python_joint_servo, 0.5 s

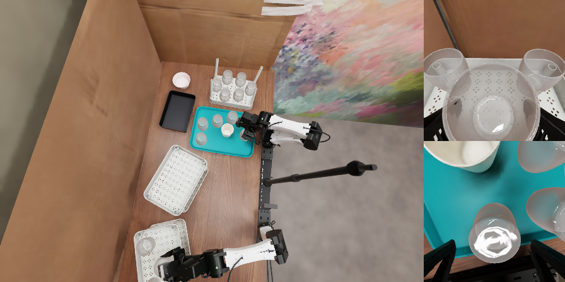R joints -17 51 36 -68 -1 0, 141 -291 101, 15 -4 -99, -28 -96 0, 82. L joints 18 94 92 -28 -1 0, 473 410 341, 82 28 -49, 33 -94 0, 70. Camera 314 125 1310, 3 -27 -96, -99 -11 0
right.servo_j([-0.291, 0.894, 0.627, -1.181, -0.023, -0.003])
right.gripper.move(0.082)
left.servo_j([0.317, 1.634, 1.602, -0.481, -0.018, -0.007])
left.gripper.move(0.070)

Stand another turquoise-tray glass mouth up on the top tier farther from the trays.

right.servo_j([-0.285, 0.921, 0.551, -1.085, -0.025, 0.004])
left.servo_j([0.338, 1.723, 1.522, -0.356, 0.027, 0.018])
left.gripper.move(0.052)
